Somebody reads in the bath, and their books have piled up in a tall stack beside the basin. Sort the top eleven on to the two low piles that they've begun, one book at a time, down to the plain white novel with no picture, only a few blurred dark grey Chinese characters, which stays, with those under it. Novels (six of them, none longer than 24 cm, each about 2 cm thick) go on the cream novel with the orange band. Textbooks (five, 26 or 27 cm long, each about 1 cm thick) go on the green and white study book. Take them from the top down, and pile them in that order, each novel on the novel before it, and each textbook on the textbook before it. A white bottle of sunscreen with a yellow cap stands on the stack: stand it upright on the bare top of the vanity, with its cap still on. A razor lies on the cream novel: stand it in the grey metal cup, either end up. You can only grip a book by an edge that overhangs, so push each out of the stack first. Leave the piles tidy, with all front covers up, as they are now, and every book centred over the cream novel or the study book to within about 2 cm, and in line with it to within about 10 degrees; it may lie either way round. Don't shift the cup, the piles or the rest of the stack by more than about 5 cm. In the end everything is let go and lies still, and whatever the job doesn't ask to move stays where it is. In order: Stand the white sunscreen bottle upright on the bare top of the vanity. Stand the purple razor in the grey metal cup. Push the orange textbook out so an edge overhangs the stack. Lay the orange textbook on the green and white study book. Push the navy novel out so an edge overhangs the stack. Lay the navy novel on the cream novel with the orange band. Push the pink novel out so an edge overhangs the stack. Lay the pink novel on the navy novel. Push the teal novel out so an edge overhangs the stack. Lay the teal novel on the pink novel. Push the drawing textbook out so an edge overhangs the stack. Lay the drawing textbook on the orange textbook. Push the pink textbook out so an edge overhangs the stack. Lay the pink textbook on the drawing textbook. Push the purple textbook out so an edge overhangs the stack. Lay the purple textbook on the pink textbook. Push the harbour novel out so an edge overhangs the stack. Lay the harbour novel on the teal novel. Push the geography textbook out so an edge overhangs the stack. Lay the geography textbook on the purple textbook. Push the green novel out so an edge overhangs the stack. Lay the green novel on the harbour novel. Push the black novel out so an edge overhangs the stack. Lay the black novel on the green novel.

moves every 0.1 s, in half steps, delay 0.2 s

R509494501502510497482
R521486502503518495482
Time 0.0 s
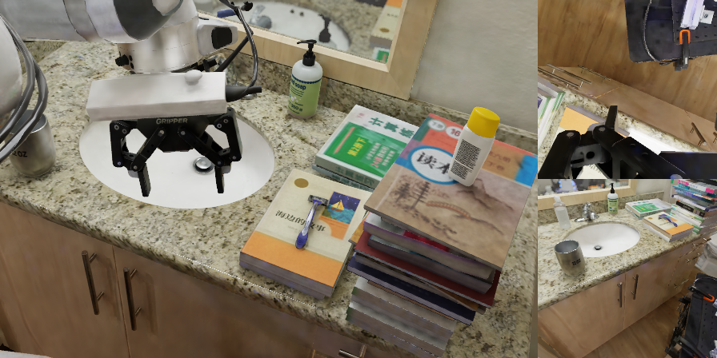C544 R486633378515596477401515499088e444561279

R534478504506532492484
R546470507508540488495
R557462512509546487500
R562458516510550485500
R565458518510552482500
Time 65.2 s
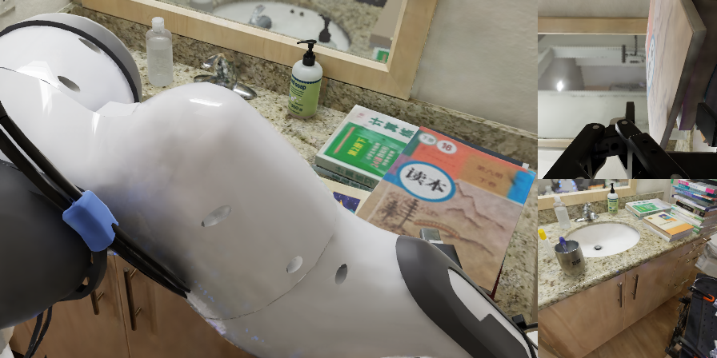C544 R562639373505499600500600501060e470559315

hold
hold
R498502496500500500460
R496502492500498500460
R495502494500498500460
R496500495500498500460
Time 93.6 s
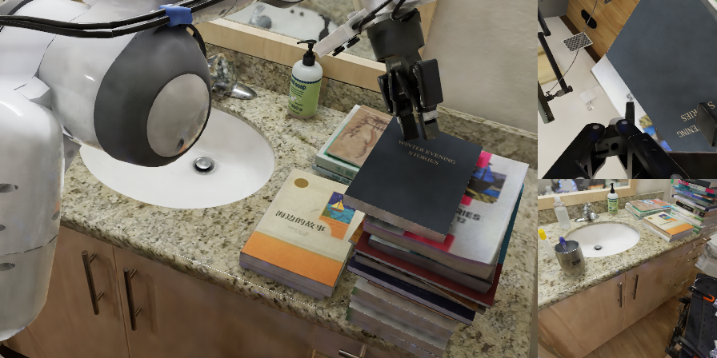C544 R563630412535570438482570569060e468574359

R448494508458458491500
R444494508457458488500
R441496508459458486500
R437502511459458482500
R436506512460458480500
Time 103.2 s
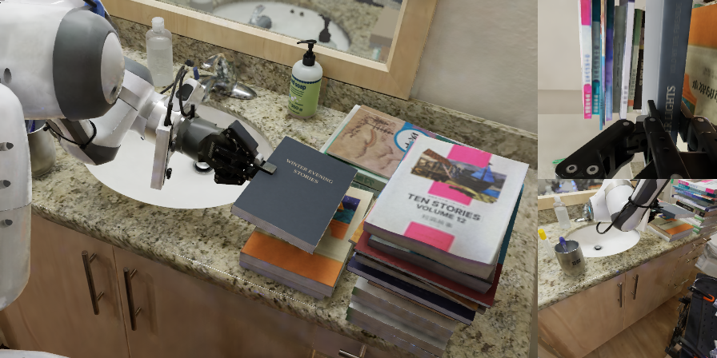C544 R516675433589514457485599501021e445584375

R527520511507500493490
R529512510507500493490
R529506510508500491490
R527500511508498491490
R524494511508498491490
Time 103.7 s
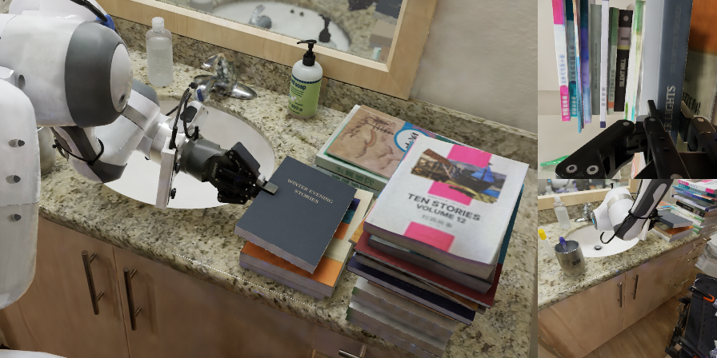C544 R518684432589514456485599501021e446589379

R523490513508496491490
R524490514507496493490
R527492514507496493490
R527492514506496495490
R524492514504496493490
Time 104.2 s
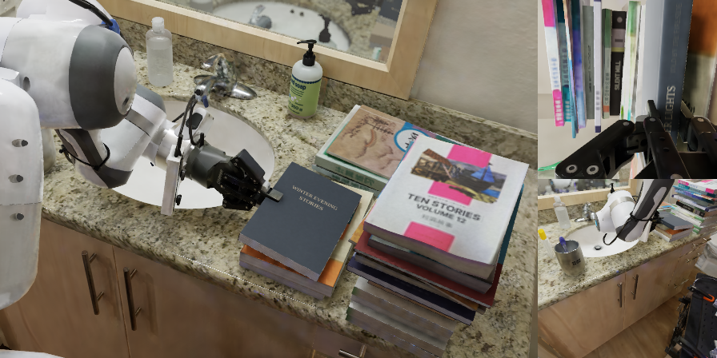C544 R520686431588514455485599502021e447590379

R519490515504494493490
R518490517504494493490
R515488517504494493490
R515488517504494493490
R513488516504494493490
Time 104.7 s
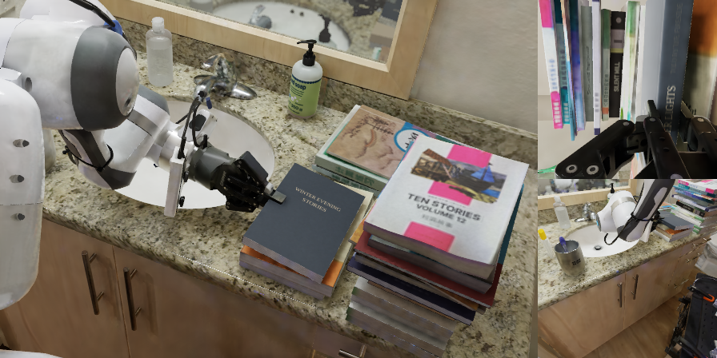C544 R521686431588514455486599503021e447590380

R508488510504496493490
R503488507
R499490504
R496492502
R497494501
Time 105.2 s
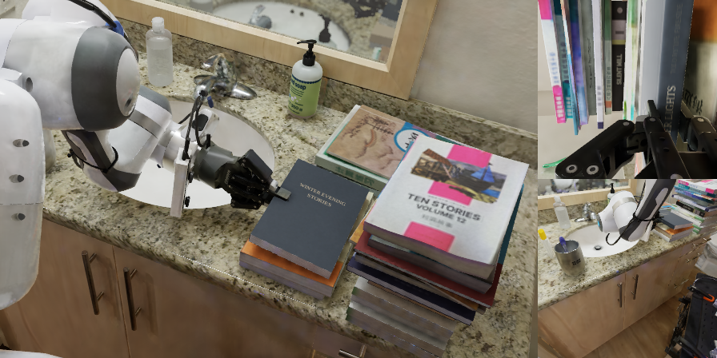C544 R523685433590513458488599505021e447590380

R497494498
R497494498
R497496498
R498496496
R498496496
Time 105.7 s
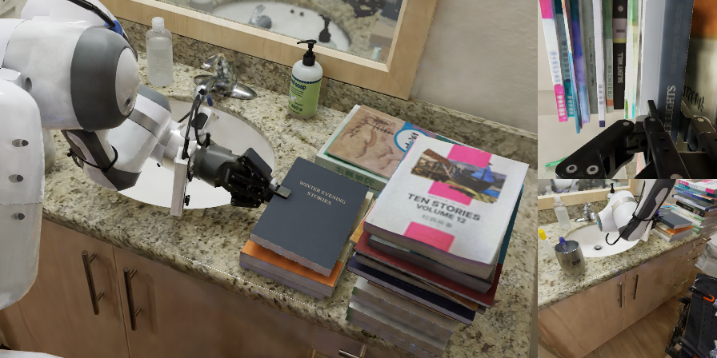C544 R523685433590513458488599505021e447590380

R499496494
R499498494
R503486492501502506539
R507476493504502512539
R507476493509502523539
R504482491514500533530
